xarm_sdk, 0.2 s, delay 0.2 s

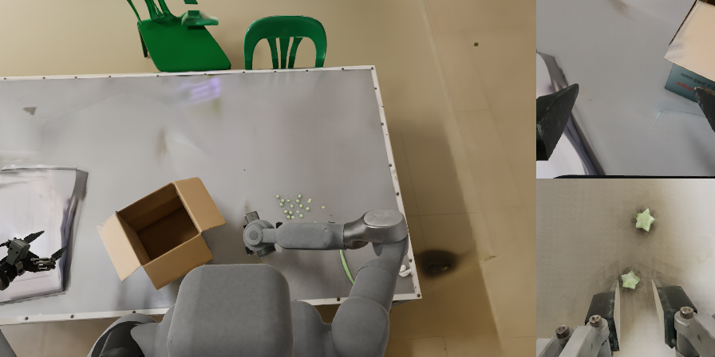R 331 -22 22, 8 3 -100, 36 -93 0, 28. L 305 582 274, 71 -38 -59, -49 -87 -3, 88. Camera -1 -36 1453, 39 -1 -92, 0 -100 1
right.set_servo_cartesian([330.9, -22.0, 22.1, 179.8, -4.9, 21.1])
right.set_gripper_position(266)
left.set_servo_cartesian([304.8, 581.6, 274.0, -176.9, -54.0, -31.8])
left.set_gripper_position(850)

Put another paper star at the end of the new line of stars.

right.set_servo_cartesian([391.1, -61.9, 45.0, 181.8, -10.9, 37.5])
right.set_gripper_position(277)
